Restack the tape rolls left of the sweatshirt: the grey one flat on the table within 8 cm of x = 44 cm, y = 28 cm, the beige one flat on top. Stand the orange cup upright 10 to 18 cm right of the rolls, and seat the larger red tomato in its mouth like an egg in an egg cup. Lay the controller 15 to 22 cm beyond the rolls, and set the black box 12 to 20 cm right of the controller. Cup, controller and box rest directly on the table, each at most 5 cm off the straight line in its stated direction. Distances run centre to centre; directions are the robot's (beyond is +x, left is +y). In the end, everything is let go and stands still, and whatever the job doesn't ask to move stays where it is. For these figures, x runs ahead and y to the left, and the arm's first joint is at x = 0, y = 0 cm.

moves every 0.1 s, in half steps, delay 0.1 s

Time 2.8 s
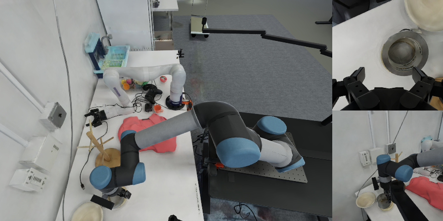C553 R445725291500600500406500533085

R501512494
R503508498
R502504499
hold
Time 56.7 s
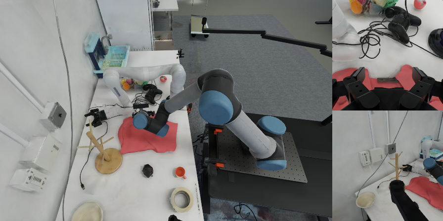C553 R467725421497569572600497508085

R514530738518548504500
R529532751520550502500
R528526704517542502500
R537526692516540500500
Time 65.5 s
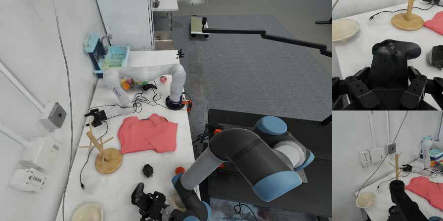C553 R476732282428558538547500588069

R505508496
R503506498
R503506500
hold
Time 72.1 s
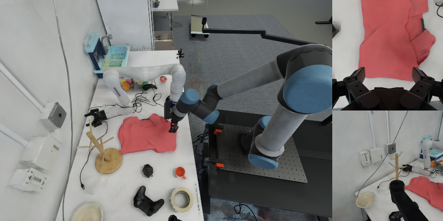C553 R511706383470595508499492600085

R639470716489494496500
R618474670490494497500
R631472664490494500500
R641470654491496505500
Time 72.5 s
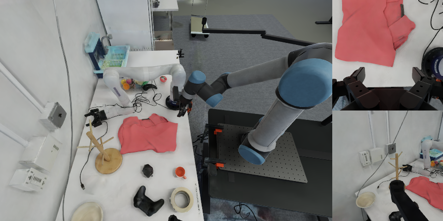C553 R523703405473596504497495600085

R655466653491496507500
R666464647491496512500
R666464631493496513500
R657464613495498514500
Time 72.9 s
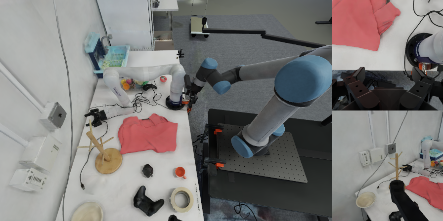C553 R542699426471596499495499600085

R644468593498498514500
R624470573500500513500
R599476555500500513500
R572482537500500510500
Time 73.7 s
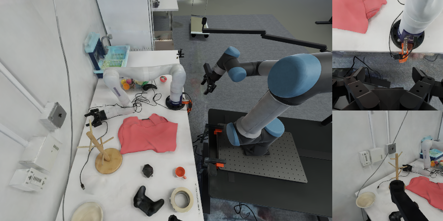C553 R566693442462593498494500600085

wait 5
R499498506
R494494522499498498500
R487490548
R475484581499496496500
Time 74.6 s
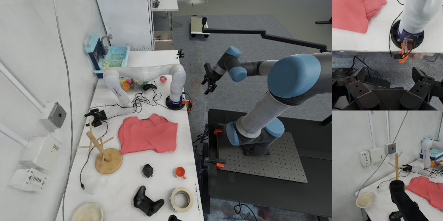C553 R567693442462592498494500600085

R462482616499494493500
R446484649501492492500
R432490676501490489500
R413500698501488489500
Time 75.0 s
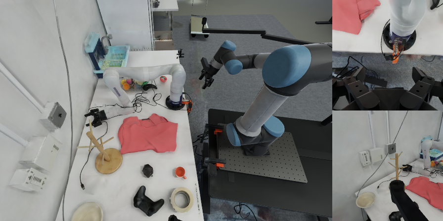C553 R563691454464593496492501600085

R397514713501486489500
R381532721502486486500
R402532671501490489500
R391550669501490489500
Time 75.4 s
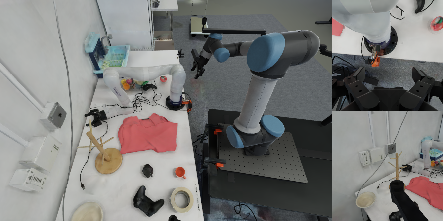C553 R552692479469595495487501599085

R380568668501488489500
R362588674501488489500
R347610674503486488500
R376592630503490490500
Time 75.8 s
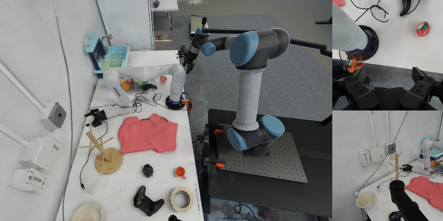C553 R539698499473596494482501598085

R373604617503490490500
R372614603503490490500
R367626596503488490500
R367634586504488489500
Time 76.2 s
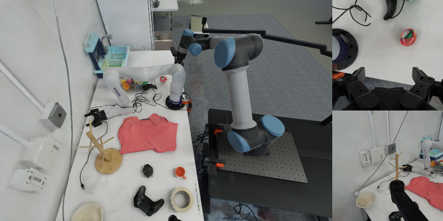C553 R523710515477597494478501598085

R375634570503490490500
R390622554504490492500
R410604538502492493500
R433580525503494495500
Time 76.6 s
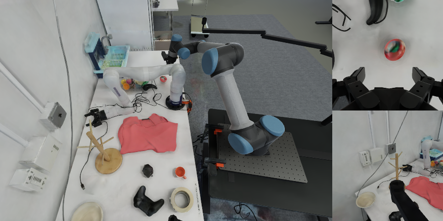C553 R509725524481598494473500596085

R457554513
R472534507
R484520502
R490512500
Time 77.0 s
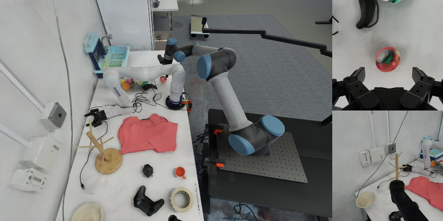C553 R503732526483598495472500596085

R493508501
R496506501
R496506501
R496504501
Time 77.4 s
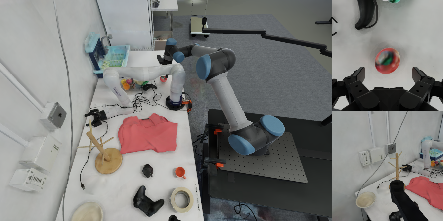C553 R502733526483598495471500596085

hold
hold
hold
hold
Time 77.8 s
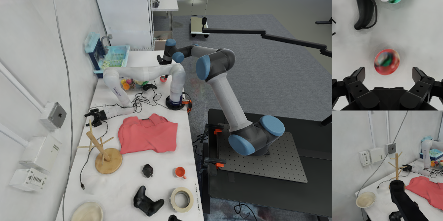C553 R502734527483599495471500596085

hold
R501510494
R498520491
R496530485
R495540487
R495546487
R494550489
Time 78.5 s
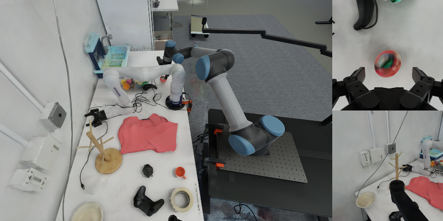C553 R501736526483599496471499596085

R494552492
R494554492
R495546494
R496538495
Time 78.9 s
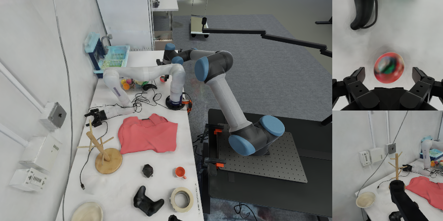C553 R501741525483598496471499596085

R496530495
R498520497
R499512498
R499508498498500501460
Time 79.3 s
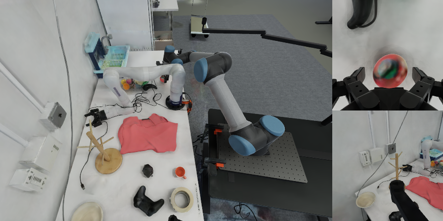C553 R500746524483599495471500596085

R499506498498500501460
R500504500500500500460
hold
R501500502500500500460
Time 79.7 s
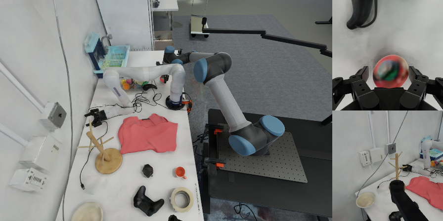C553 R500747524483598495471500596064

R501498502500500500460
R501478502500500500460
R500458500500500500460
R537434512500518500460
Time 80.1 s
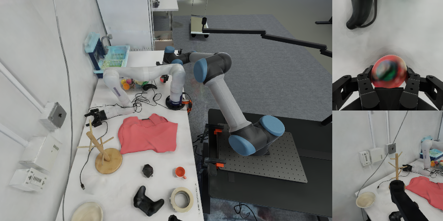C553 R500747524483598495471500596050

R574410523501534502490
R571422523501534502490
R560440519501526502490
R537462512501516502490
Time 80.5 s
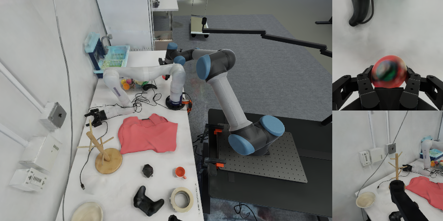C553 R505739526483598496481500598050

R521476507500508500490
R510484503
R506488501
R503490500
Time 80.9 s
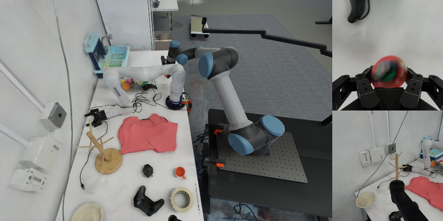C553 R509736527482598497485500599050

R503494500
hold
hold
hold
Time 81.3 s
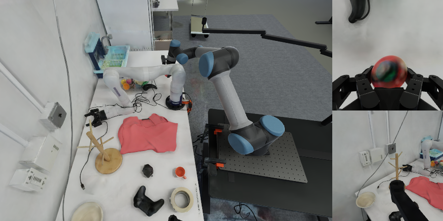C553 R509735527482598498486500599050

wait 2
R502498499500502500490
R512484496500506500490
R529464488500514500490
R550440479502524499490
R574416468503534500490
R595396453503544500490
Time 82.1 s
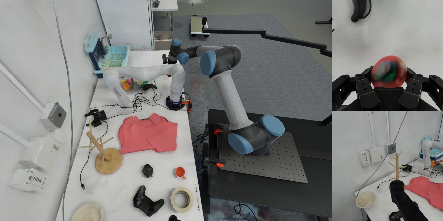C553 R512732526482598498491500600050

R616380434503554500490
R633370414501560502490
R646368391501566502490
R656370368502572503490
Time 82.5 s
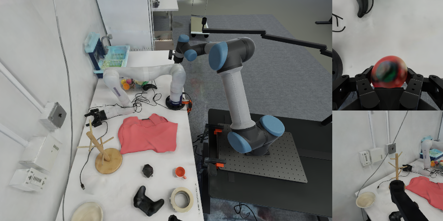C553 R525718519483598503511499599050

R662380347502574503490
R663394329504576505490
R625424364502558503490
R622438354502558503490
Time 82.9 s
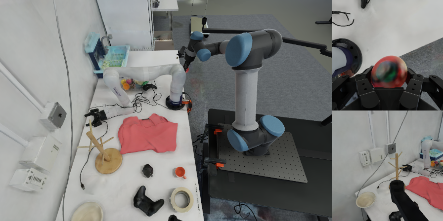C553 R542704504483598508537499593050

R620452345502558503490
R622462328504562505490
R623472317504564505490
R615486319505562506490
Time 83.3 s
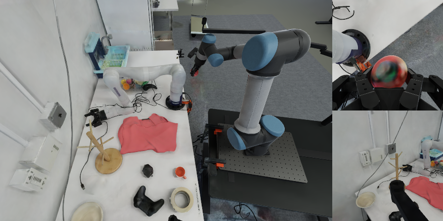C553 R559696483485598513561499579049

R602498329502556506490
R585506349502550506490
R568510376502540506490
R548510409502530503490
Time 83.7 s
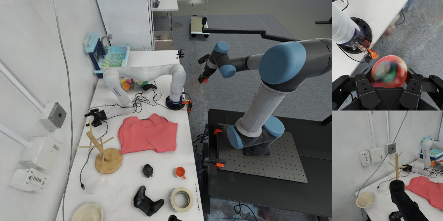C553 R570695465486597518577499564049

R531508443501520502490
R517506466501512502490
R508504484
R504502492
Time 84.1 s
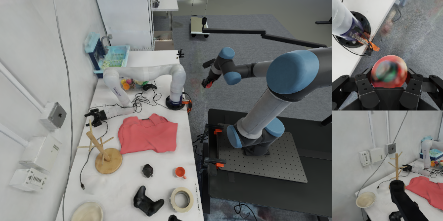C553 R576696454487597520584500554049

hold
hold
hold
R493502498
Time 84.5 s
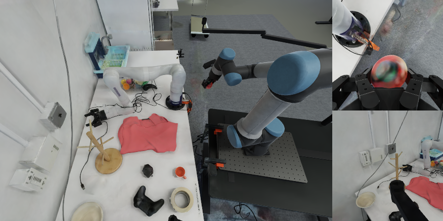C553 R576696453487597520585500553049

R473506488498496501490
R443514469496494501490
R407524443493490501490
R371534413490486500490
R341542381489482499490
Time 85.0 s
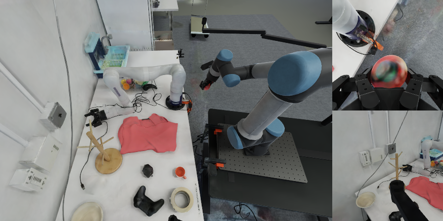C553 R571698450486597519584501555049

R316550347486478498490
R303558311485476497490
R347548343488480497490
R348552316488480494490
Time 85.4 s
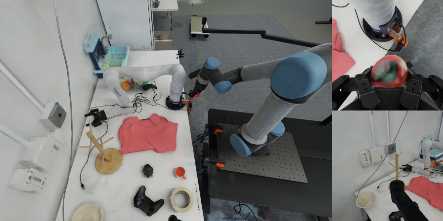C553 R550703433485598512579504561049

R353558287488478491490
R386546325491482495490
R386554290491480492490
R394560258490478490490
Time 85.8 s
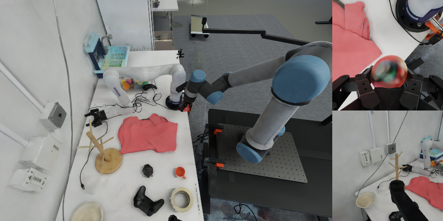C553 R534710411487599506574506567049

R419548302494482492490
R428556269494480489490
R445560248496478488490
R460548297495482491490
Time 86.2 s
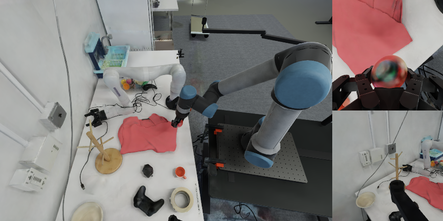C553 R523716384490600502569505572049

R474552276497482490490
R489554269497480490490
R504558258499480488490
R519558262501480489490
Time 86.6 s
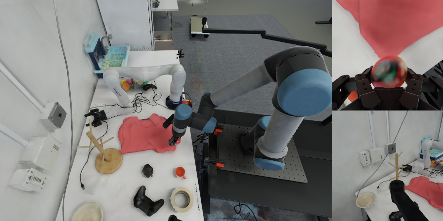C553 R519722357494600499563504577049

R529554284503482490490
R532544320502484493490
R527532369502488493490
R517522415502492496490
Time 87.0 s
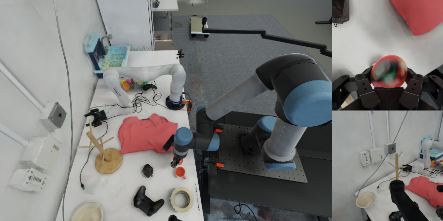C553 R522729331499600500557501582049

R510512451
R503508475
R500504487
R498502494
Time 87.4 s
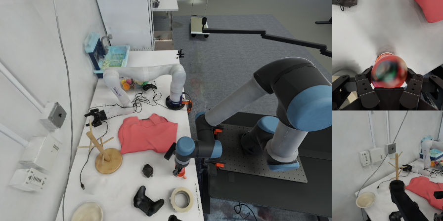C553 R524730324500600500556500583049

R498502497
R498502497
hold
hold
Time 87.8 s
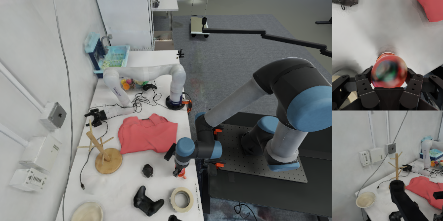C553 R524731323500600500555500583049

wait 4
R503512500
R502522499
R503534498
R505542496
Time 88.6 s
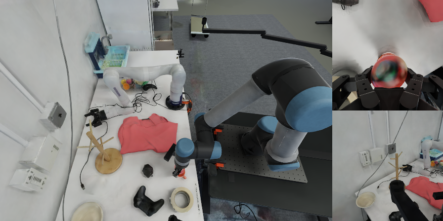C553 R524732323500600500555500584049

R505542496
R506536498
R504530499
R504520499
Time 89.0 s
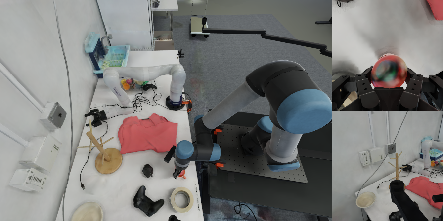C553 R524736322500600500555500583049

R504514499
R504510499500500500525
R504508499500500500525
R504506499500500500525
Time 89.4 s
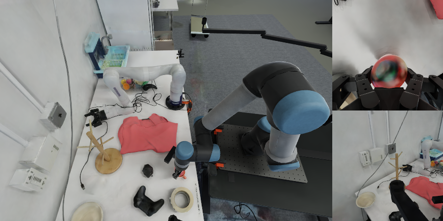C553 R524738322500600500555500583049

R504504499500500500525
R504492499500500500533
R503480500500500500518
R503462500500500500510
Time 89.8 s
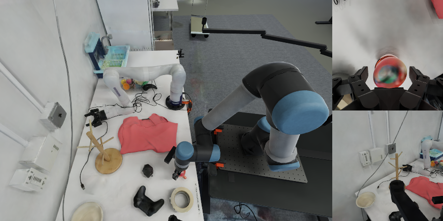C553 R524738322500600500555500583074

R502448499500500500511
R514418492
R525394483
R534374476
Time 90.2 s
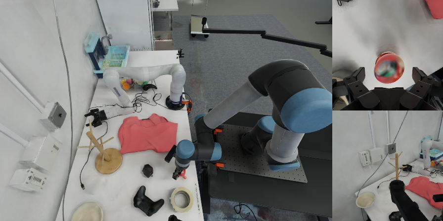C553 R525733322500600500555500583085

R543362471
R537390476
R525422483
R514454489
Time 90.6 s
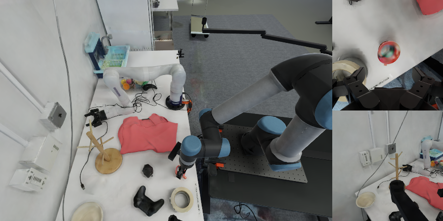C553 R530719319500600500555499583085

R506474495
R500486497
R499490498
R497494500
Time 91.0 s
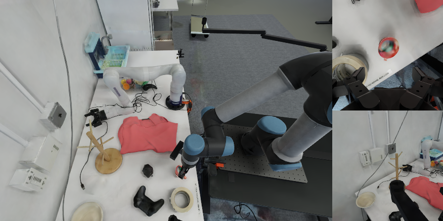C553 R531715318500600500555499583085

R497496500
hold
hold
hold
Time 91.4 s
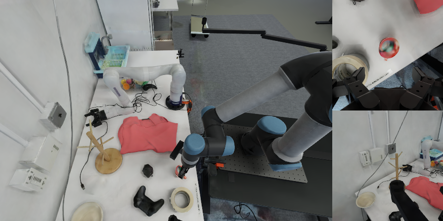C553 R531714318500600500555500583085

hold
hold
hold
hold
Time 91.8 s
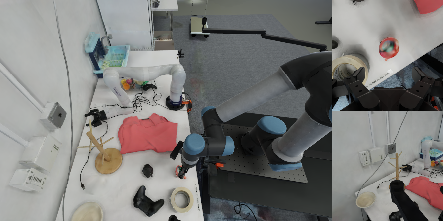C553 R531714318500600500555500583085

hold
hold
hold
hold
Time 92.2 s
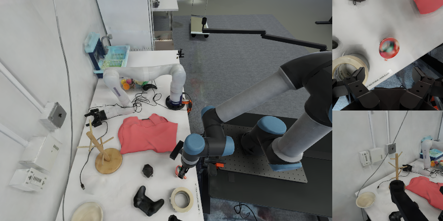C553 R531714318500600500555500583085

hold
hold
hold
hold
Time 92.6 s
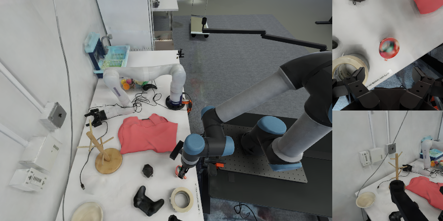C553 R531714318500600500555500583085

done
